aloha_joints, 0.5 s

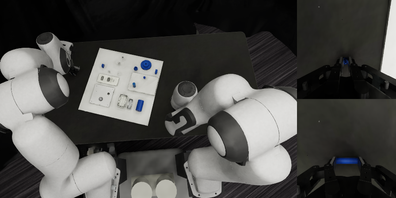R joints -6 1 24 -174 -7 175 87, 278 -153 23, 0 0 -100, -95 31 0, 46. L joints 18 28 -3 -123 3 151 -14, 545 392 25, -1 0 -100, -32 -95 1, 11. Camera 20 7 1091, 30 -2 -95, -9 -100 -1
[0.315, 0.486, -0.054, -2.155, 0.051, 2.635, -0.246, 0.13, -0.106, 0.019, 0.411, -3.030, -0.115, 3.047, 1.523, 0.54]

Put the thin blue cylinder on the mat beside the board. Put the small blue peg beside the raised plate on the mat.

[0.315, 0.485, -0.057, -2.160, 0.052, 2.639, -0.249, 0.33, -0.107, 0.019, 0.413, -3.030, -0.115, 3.047, 1.525, 0.80]
